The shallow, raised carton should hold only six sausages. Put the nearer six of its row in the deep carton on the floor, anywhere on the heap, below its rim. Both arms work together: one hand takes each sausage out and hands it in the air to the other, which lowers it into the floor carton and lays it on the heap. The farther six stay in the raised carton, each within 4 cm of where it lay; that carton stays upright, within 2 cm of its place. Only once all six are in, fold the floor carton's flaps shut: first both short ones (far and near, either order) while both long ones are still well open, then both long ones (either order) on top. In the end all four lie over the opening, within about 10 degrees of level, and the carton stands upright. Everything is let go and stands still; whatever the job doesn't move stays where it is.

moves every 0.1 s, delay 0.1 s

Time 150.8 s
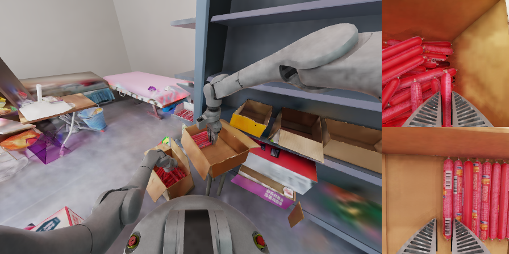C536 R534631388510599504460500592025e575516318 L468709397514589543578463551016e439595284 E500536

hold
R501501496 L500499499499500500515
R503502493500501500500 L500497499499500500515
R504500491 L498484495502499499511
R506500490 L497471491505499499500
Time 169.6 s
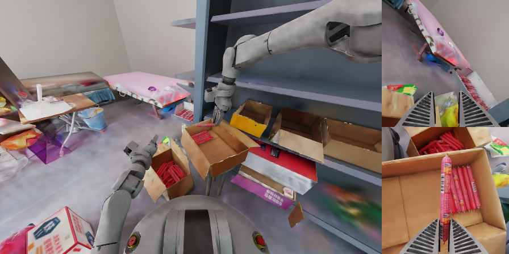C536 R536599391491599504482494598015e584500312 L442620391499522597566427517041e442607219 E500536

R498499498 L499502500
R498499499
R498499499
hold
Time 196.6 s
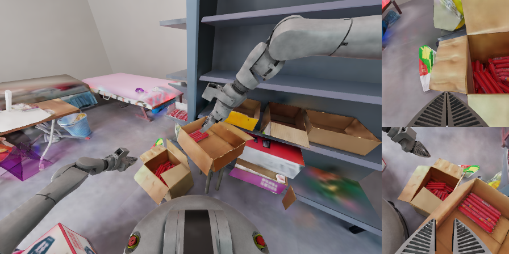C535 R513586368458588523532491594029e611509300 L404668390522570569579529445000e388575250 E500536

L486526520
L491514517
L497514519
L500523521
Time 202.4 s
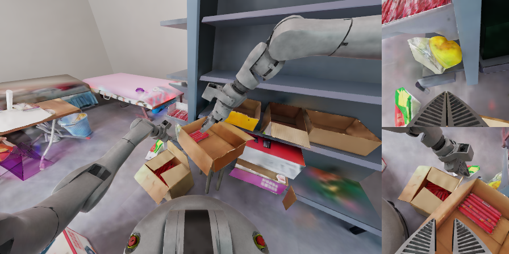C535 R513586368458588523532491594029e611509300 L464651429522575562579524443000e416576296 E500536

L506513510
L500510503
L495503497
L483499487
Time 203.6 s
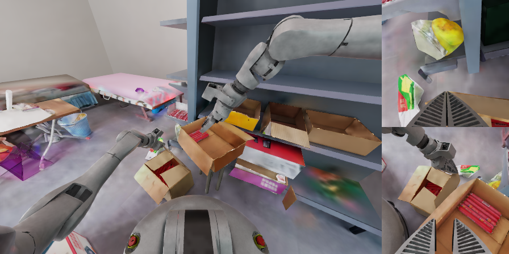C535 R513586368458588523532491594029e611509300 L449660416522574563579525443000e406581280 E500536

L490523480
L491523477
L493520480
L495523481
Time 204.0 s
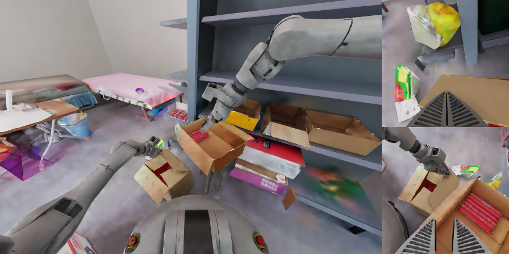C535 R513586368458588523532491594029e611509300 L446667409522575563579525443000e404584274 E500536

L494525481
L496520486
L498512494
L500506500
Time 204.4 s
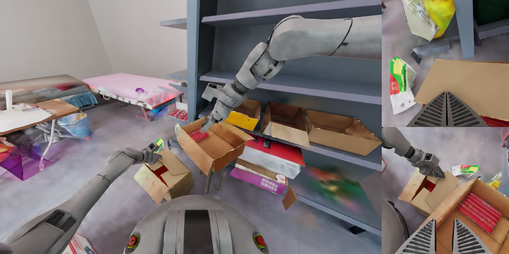C535 R513586368458588523532491594029e611509300 L444675403522575563579524443000e403586268 E500536

L500498501
L500490501
L496474490
L492463478
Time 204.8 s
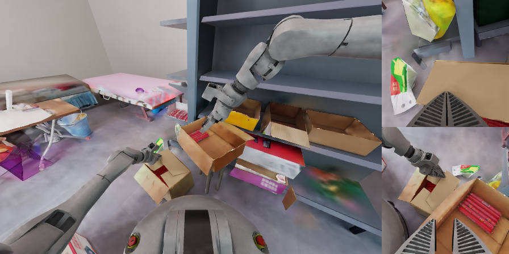C535 R513586368458588523532491594029e611509300 L443670402522574564579525444000e402585267 E500536

L494478481
L499497490
L500503497
hold
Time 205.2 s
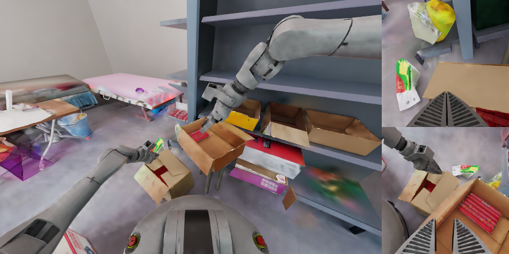C535 R513586368458588523532491594029e611509300 L442664397522574563579525443000e398584261 E500536

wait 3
L495501486502498499500
L490501472505496498500
L490506462506495497500
L497508472503497497500
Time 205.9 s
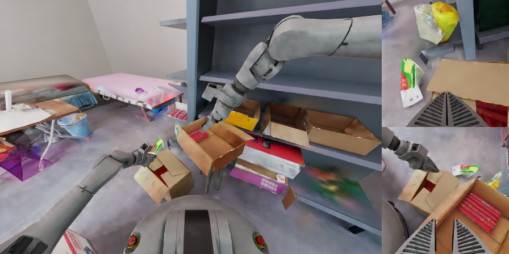C535 R513586368458588523532491594029e611509300 L437663390520570569582527449000e397586251 E500536

L498508472503497497500
L492502471506495497500
L492507462506494496500
L497507473504497497500
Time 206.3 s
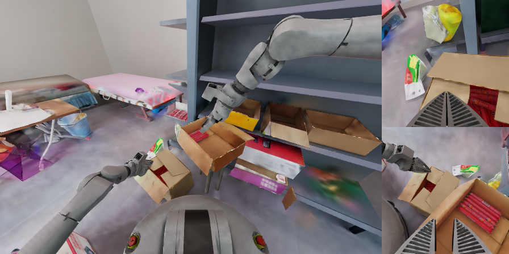C535 R513586368458588523532491594029e611509300 L433664379518564575586526456000e398587234 E500536

L496506473504497497500
L490502471506495497500
L490506462506494496500
L495505474503496498500
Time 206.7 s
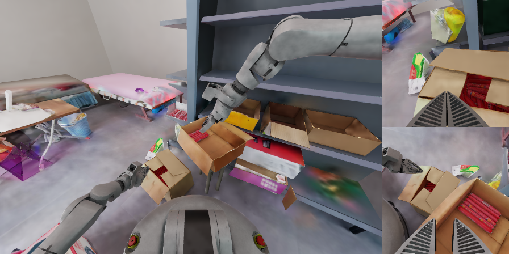C535 R513586368458588523532491594029e611509300 L430665369516558580589526463000e400586220 E500536

L493508476502497499500
L488509475504497499500
L485516467504496499500
L490511478502497499500
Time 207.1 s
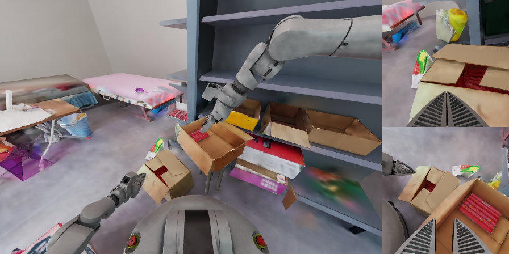C535 R513586368458588523532491594029e611509300 L426669358514554583591525468000e403584210 E500536

L491515482500499501500
L488520481
L486527476499500502500
L491518485
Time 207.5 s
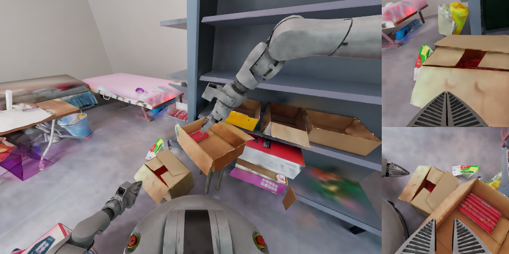C535 R513586368458588523532491594029e611509300 L422676351513554583591526469000e404583206 E500536

L493518487499501502500
L491524484499501503500
L488529480499502503500
L492518489
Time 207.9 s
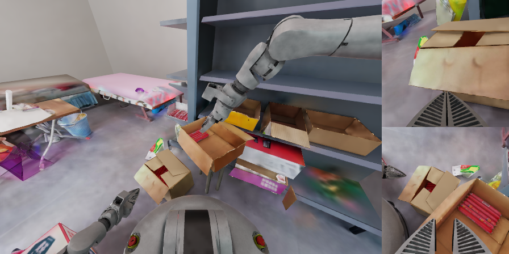C535 R513586368458588523532491594029e611509300 L418686344512557582590528467000e404584206 E500536

L499518506
L503524518
L502528524
L501517519
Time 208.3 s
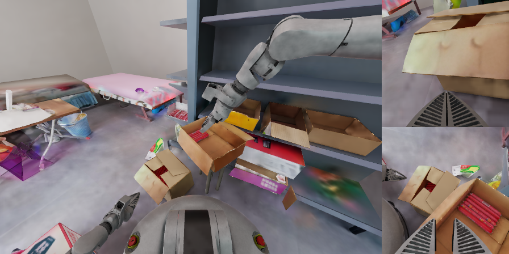C535 R513586368458588523532491594029e611509300 L418696347513557581590528466000e406588213 E500536

L503510525
L507512531
L507511534
L507504530
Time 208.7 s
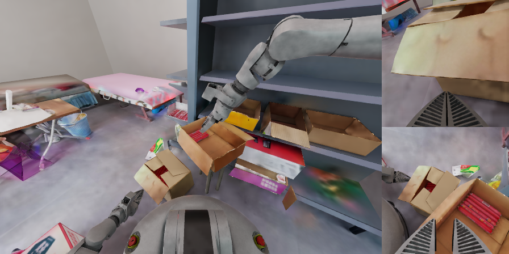C535 R513586368458588523532491594029e611509300 L419702354512557581590528467000e408592221 E500536

L507501525
L504483507
L500467490
L498465483
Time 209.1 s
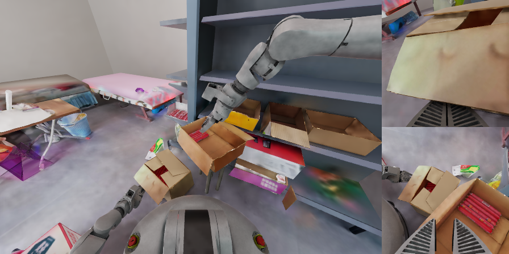C535 R513586368458588523532491594029e611509300 L420695361512556582590529467000e408593223 E500536

L500471485
L500473489
L500472490
L503472495
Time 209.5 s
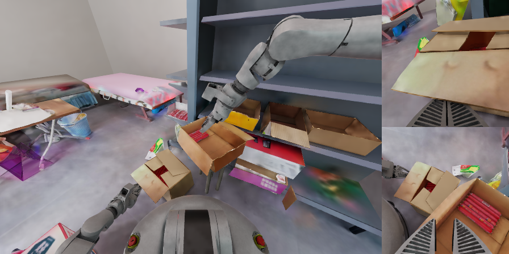C535 R513586368458588523532491594029e611509300 L420683356512556582590529467000e404587213 E500536

L506471500
L507470503e500495489
L508470504e501495490
L516468516502498497500
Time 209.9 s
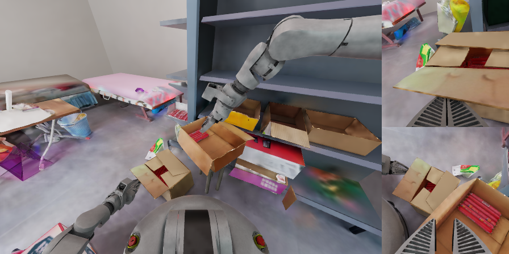C535 R513586368458588523532491594029e611509300 L421672357513556582590529467000e403584209 E500536

L525465528504497494500
L527472534505496494500
L525482533505497495500
L523487531505497495500
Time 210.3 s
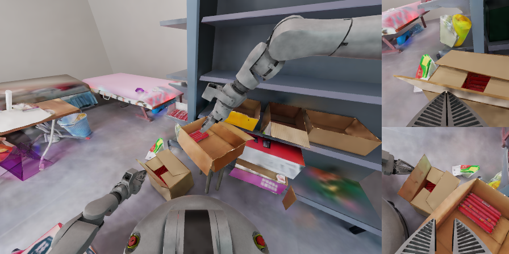C535 R513586368458588523532491594029e611509300 L432661368513551585593523471000e407589213 E500536

L523496529504497496500
L524504528503498497500
L523507527503499498500
L522510526503499499500
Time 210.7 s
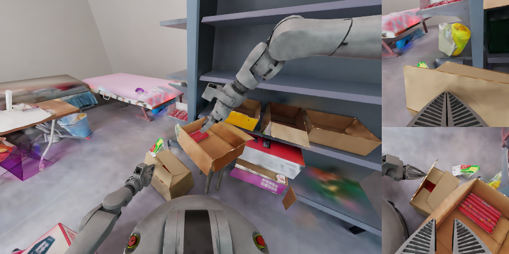C535 R513586368458588523532491594029e611509300 L441663377514548587595520474000e412595220 E500536

L522514525
L515509518
L511511515
L511519514
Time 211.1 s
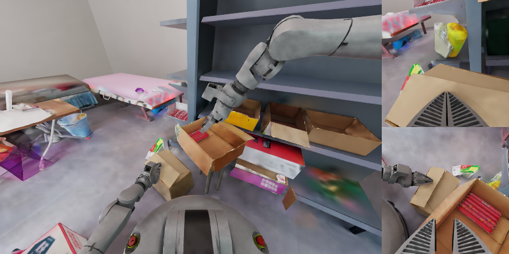C535 R513586368458588523532491594029e611509300 L448669383514547587595519475000e416599227 E500536

L508515510
L502506506
L499495503
L500488502
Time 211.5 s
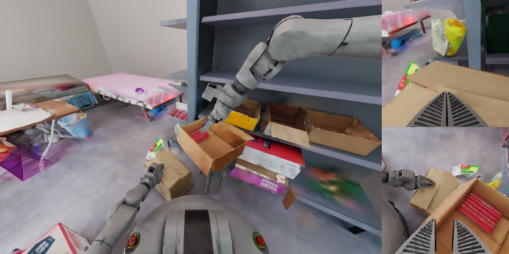C535 R513586368458588523532491594029e611509300 L451673386514546588595519475000e418600230 E500536

L498469492
L496455482
L498471485
L501493492
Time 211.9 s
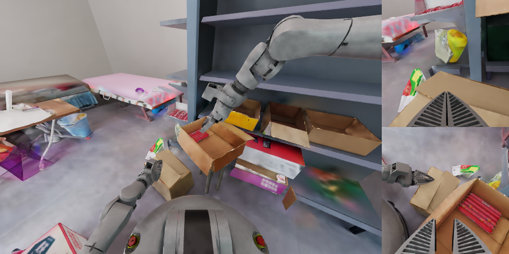C535 R513586368458588523532491594029e611509300 L450660382513545588595520475000e417599226 E500536

L500501498
hold
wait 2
L498483488500500500535
L496465476500500500535
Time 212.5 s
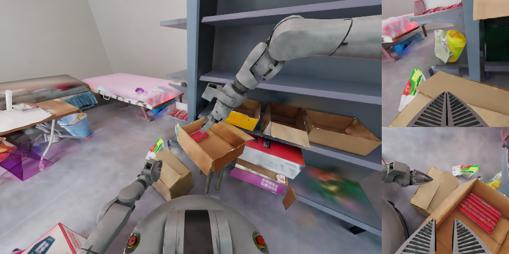C535 R513586368458588523532491594029e611509300 L450659381513546588595520475005e416598223 E500536

L497459468499500500540
L498460466499500500540
L500477478499500500530
L501495490499501500513
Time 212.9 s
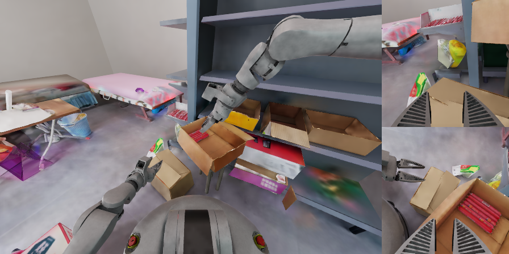C535 R513586368458588523532491594029e611509300 L448642370513546588595520476068e413593212 E500536

L500502498
hold
hold
hold
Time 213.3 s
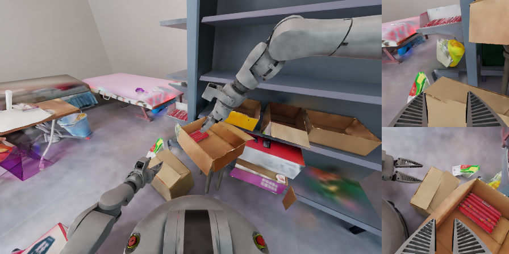C535 R513586368458588523532491594029e611509300 L448642370513546588595520475069e413592211 E500536

hold
hold
hold
hold
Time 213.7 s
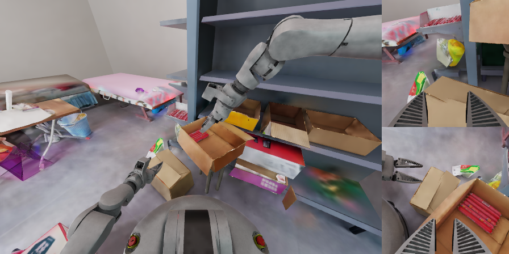C535 R513586368458588523532491594029e611509300 L448643370513546588595520475069e413592211 E500536

hold
hold
hold
hold
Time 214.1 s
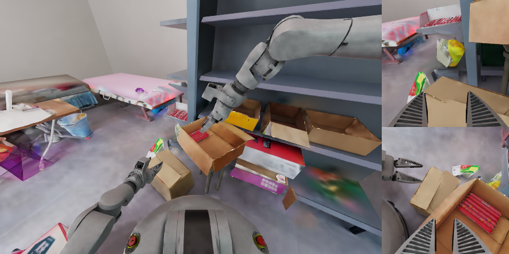C535 R513586368458588523532491594029e611509300 L448643370514546588595520475069e413592211 E500536

hold
hold
hold
hold
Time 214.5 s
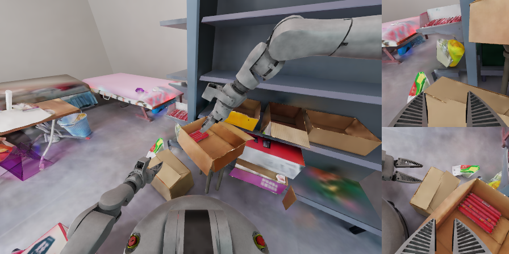C535 R513586368458588523532491594029e611509300 L448643370514546588595520475069e413592211 E500536

done
